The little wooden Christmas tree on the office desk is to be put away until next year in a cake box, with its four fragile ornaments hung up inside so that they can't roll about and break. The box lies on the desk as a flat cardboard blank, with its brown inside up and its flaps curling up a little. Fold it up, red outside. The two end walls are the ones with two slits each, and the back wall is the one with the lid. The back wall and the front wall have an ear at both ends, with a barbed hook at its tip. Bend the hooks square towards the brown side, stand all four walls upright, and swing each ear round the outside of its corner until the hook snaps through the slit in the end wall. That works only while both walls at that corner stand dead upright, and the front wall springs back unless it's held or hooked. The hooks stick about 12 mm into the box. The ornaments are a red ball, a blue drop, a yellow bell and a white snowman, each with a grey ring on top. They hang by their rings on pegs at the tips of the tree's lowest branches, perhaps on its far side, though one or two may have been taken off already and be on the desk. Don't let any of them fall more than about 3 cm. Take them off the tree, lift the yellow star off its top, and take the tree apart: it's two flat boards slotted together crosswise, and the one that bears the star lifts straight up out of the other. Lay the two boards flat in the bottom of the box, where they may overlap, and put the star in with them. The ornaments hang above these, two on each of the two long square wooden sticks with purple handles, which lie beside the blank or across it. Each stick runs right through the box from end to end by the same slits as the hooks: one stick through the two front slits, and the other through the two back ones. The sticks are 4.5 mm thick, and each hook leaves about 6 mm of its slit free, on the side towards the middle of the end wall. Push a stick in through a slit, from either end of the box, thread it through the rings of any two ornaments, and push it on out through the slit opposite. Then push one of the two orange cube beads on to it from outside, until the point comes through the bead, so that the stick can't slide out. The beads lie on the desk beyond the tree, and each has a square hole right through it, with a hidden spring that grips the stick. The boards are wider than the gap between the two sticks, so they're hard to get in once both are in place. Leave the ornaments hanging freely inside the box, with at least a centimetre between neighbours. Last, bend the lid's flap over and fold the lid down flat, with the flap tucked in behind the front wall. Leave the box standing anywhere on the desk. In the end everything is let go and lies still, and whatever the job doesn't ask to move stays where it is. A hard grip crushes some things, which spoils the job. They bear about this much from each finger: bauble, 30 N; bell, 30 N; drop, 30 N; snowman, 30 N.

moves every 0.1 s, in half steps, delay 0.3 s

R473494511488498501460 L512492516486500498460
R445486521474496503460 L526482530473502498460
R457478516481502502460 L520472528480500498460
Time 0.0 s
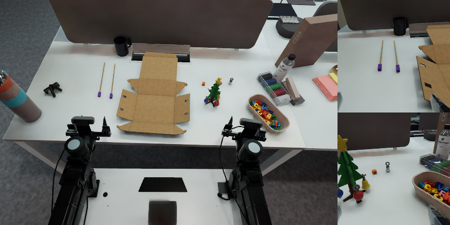C557 R583681363517508598598501483088 L426682364498511599600506501088

R464478516481506505469 L518468529480498498469
R452482520474504505481 L523474533472498497481
R458482518480502503493 L518478526478498497493
R460486517477504503500 L517482525476498499500
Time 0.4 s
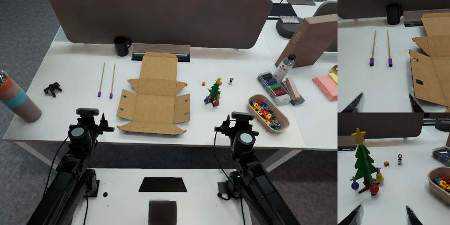C557 R573680367513523596599500486031 L431680369501529596600505497031

R451486518472502504500 L522482528469500499500
R456486515478502505500 L520482525476500499500
R457488514477502503500 L520486522473498498500
R450484517473502501500 L525482526468500498500
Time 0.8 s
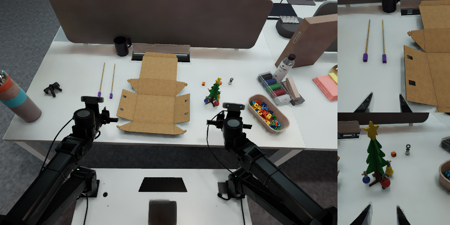C557 R564677370511537592599499488025 L435676374502543590600504496025

R458484515480502503500 L520482522473500498500
R459488512477502503500 L521486519472500500500
R447486517471498502500 L526484523466500499500
R452488513477498503500 L521484519475500497500
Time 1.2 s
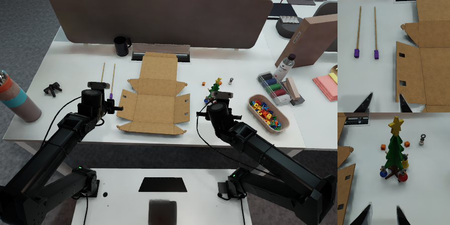C557 R553674374509553584599499490025 L440672380503560580600502494025

R456492509476498501500 L520488515473500498500
R456488512476500501500 L521486517472502500500
R454486513477498503500 L522486518473502498500
R477496503486500501500 L512494506483500498500
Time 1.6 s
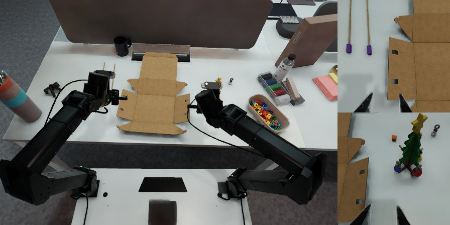C557 R544672377507564576600499491025 L444670384504572569600501494025

R480496501487500500500 L503498498492500499500
R480492503487500500500 L499498496
R478492505488498501500 L499496498
R484494502490500500500 L497498500
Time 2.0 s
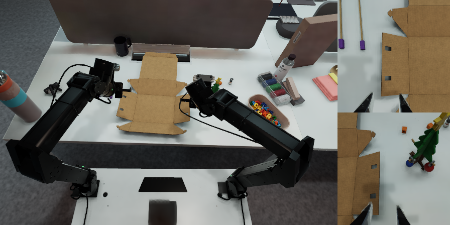C557 R537670380506573568600500492025 L448668388505580559600499493025

R486494501490500500500 L497496500
R487496503492500499500 L499498498
R488496501492500499500
R488496501493500501500
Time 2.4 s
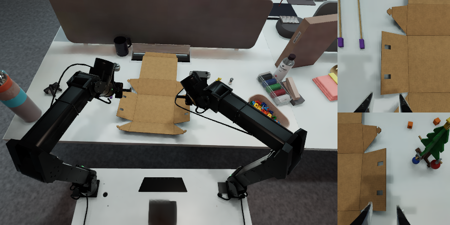C557 R533669381504578563600500493025 L448668387505581559600499492025

R490494500
R496496498
hold
hold
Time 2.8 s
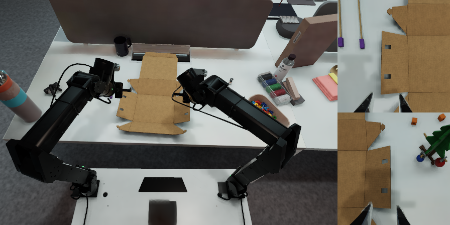C557 R530668382504581559600500493025 L448668387505581558600499492025

hold
hold
hold
hold
hold
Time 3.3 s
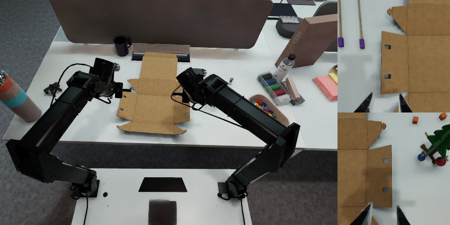C557 R530668382504581559600500493025 L448667387505581559600499492025

R499526488490502510500 L496528485490496490500
R496554475481504521500 L493554472478494482500
R495546478482504519500 L495546478481496482500
R491546479483504524500 L500548477479496481500
R490554475480506529500 L499560473476496476500
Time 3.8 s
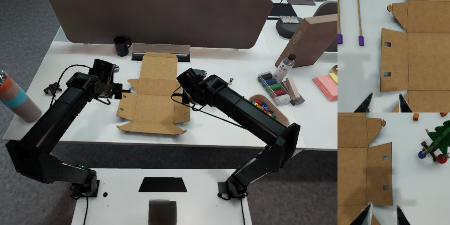C557 R530672379501584554600504492025 L447672385508584554600494495025

R493544478482504522500 L501546479481496482500
R490544477483504524500 L501548479479496481500
R490554475481504528500 L499558473476496476500
R493544478483502521500 L500548477479496481500
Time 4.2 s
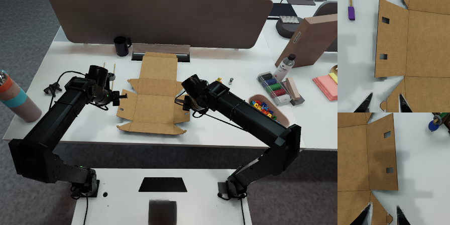C557 R530682375491590543598516487025 L445681380516589542598482500025

R489538480485502522500 L502542480484498482500
R489540480485504522500 L502544480482498481500
R491546479483504521500 L499548476479496481500
R491526489490502516500 L503528488487498487500
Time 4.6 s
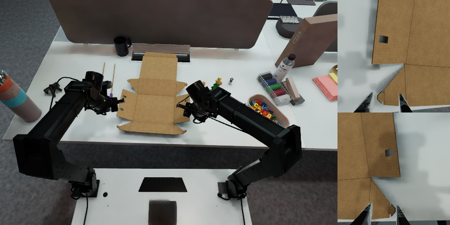C557 R529689371482592535595526483025 L444689376524591533596473505025

R493520491493502513500 L504522489491500489500
R494520489493500513500 L503522490491500489500
R494522487492500512500 L501524489490500490500
R495516491493500511500 L503520490491502492500
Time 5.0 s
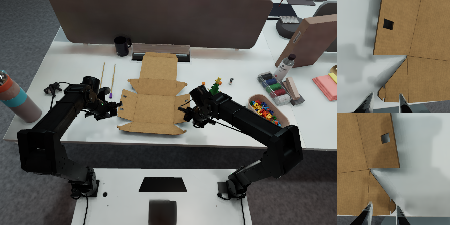C557 R528696368473592527591534477025 L444696373531592525593465512025

R494514492495500509500 L503518490494502492500
R497516492495502509500 L503518490494500492500
R495516491495502509500 L504516492494500492500
R497514492495500509500 L504516492494500492500
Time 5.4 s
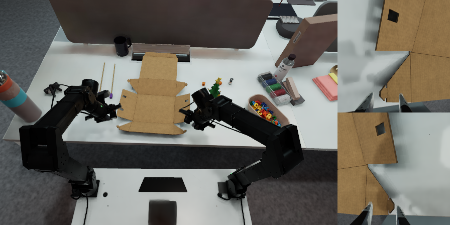C557 R528700366467592523589538475025 L443700371536591520591461515025

R495510494495500507500 L505512493495502494500
R496504498 L505508496496502495500
R496504498 L504504499
R498502497 L503502498
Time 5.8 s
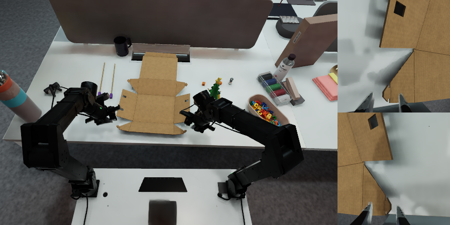C557 R528702364464591521587540472025 L443702370538591517590459517025

L504500499
L504500499
L503502498
hold
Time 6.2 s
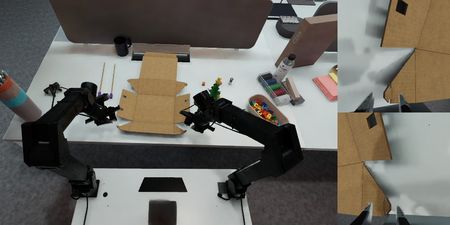C557 R528702364464591521587541472025 L443702370539591516589459517025

hold
hold
hold
R493512495501498502500 L507512492
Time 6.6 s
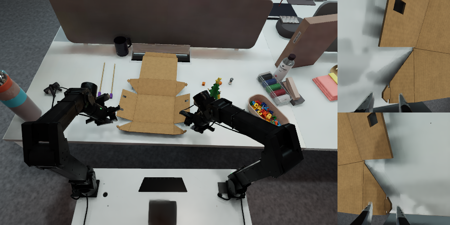C557 R527703364463591520587541472025 L444702369540590516589458516025

R486524488503500500500 L514524486502500499500
R479528483504500502500 L518528484504500499500
R479528486 L518526488507498499500
R488516497506502501475 L512514496507498499476
R492504503504502499475 L505502503504498499476
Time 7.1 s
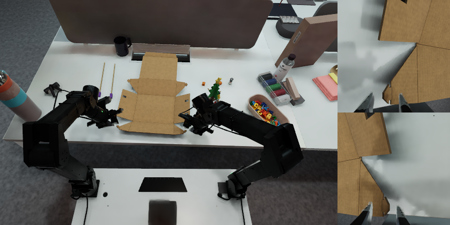C557 R526706362463591520587542473025 L445706367540590515589458516025

R499500506502502499488 L501496507503498500488
L499498506
R500498503500494484500 L501496504502504516500
R498498504499488470500 L501496504504512530500
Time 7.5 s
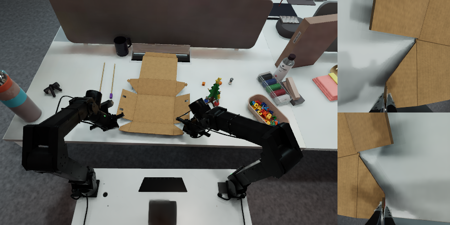C557 R523708361462590522586543474003 L447709365541590517589456515002

R498500501499484460498 L501498502503516539499
R500500500497482461498 L503498500503516539499
R500500497497482461498 L504498499501516537499
R500498497496482460498 L502498499501516537499
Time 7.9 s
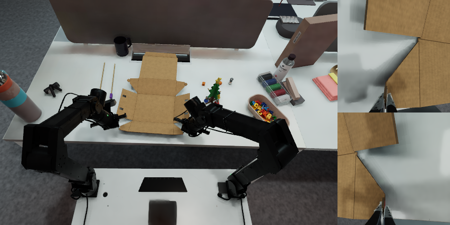C557 R523708361472594520592532479003 L447708366530594517594468509002

R500500497498480458498 L502498499501516537499
R500500497496480460498 L503498498501518537499
R500500497497480461498 L503500498501518540499
R500498497499480460498 L503498498501518540499
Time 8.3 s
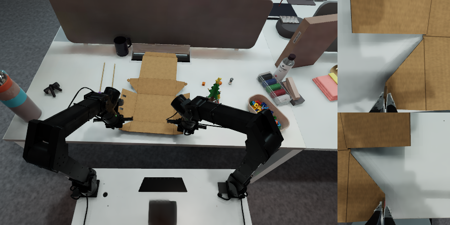C557 R523708362498599516600504491003 L448708366505598517600496495002

R492498496499488473498 L492498499501510524499
R483498498500494487498 L480498498499504508499
R476496499 L476500499
R479498499 L478500497
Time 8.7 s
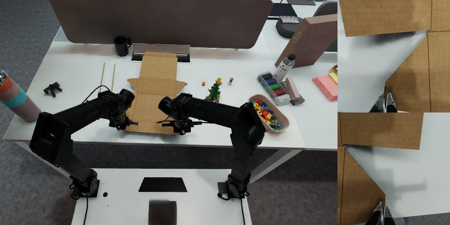C557 R522708361519597515598481502003 L448708366484597518597518485002

R483498498 L482500496
R484498500 L483500498
R484498500 L483498498
R483498498 L483498498
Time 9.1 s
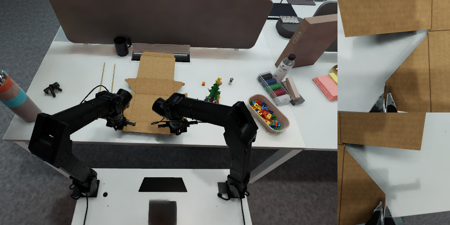C557 R518708361519597515598481503003 L444708366485597518597518485002

R489498499 L486500498
R494498499500498500514 L493500498500502500514
R499498498500498500513 L499500498501502502514
R499498498500500500510 L499498498501500502511
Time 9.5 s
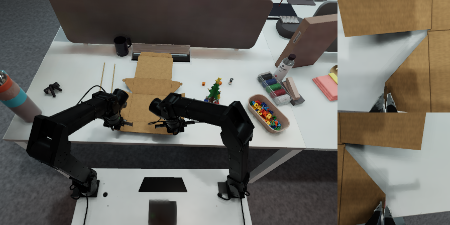C557 R516708362519597515598480503003 L441708366484597518597518485002

R500498497 L496498501
R502498496 L496498501
L496498501
L497498502
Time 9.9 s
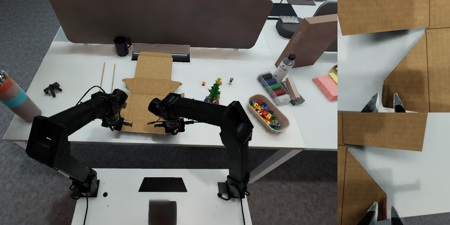C557 R515708362518597516598481503014 L441708366485597518597518484015

hold
hold
hold
hold
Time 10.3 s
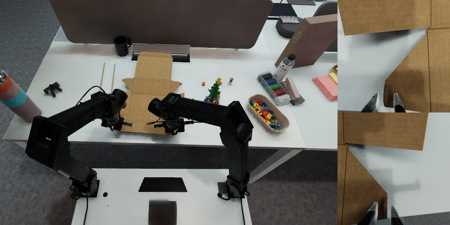C557 R515708362518597516598481503014 L441708366485597518597518485015

R494470518 L508470517
R487440536 L515442532
R485452558506498508509 L511456553505502491509
R491484566511496514509 L500486558506502482509
R489500573515496519506 L500502564508504478505
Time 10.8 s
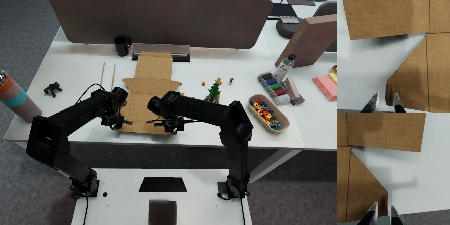C557 R513704364518597516598482502014 L442704368485597519597518485015

R481500579517496522500 L506500575513506474500
R479500580519494524500 L507500576515506473500
R478500581517494525500 L506500579516506475500
R483500585518494526500 L506500582516508475500
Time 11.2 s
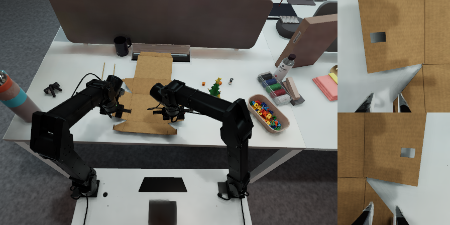C557 R512700376509597523600490502023 L441701380494597524599510486023

R490502584520494525500 L507500583516508472500
R495500583520496525500 L506500579516506472500
R503500582519494524500 L506498579517506474500
R513502581519494524500 L508498581517506474500
